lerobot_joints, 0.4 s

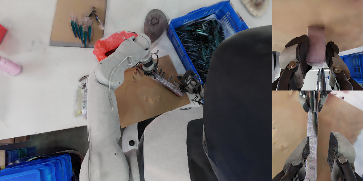R joints -87 -21 44 -133 -50 14 15, 309 -107 144, 62 60 -51, 71 -71 2, 27. L joints 3 -90 37 -45 -102 54 -36, 391 -6 45, -36 -31 -88, 69 -72 -3, 22. Camera 107 151 950, 22 -4 -98, -16 -99 0
{"right_j1.pos": -87.2, "right_j2.pos": -20.7, "right_j3.pos": 44.5, "right_j4.pos": -132.5, "right_j5.pos": -49.9, "right_j6.pos": 14.2, "right_j7.pos": 14.5, "right_grip.pos": 23, "left_j1.pos": 3.5, "left_j2.pos": -89.9, "left_j3.pos": 37.1, "left_j4.pos": -44.7, "left_j5.pos": -102.0, "left_j6.pos": 54.4, "left_j7.pos": -36.3, "left_grip.pos": 18}

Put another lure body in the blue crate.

{"right_j1.pos": -85.1, "right_j2.pos": -32.0, "right_j3.pos": 43.7, "right_j4.pos": -125.5, "right_j5.pos": -54.6, "right_j6.pos": 11.1, "right_j7.pos": 15.9, "right_grip.pos": 23, "left_j1.pos": 3.5, "left_j2.pos": -89.9, "left_j3.pos": 37.1, "left_j4.pos": -44.7, "left_j5.pos": -102.0, "left_j6.pos": 54.4, "left_j7.pos": -36.3, "left_grip.pos": 9}
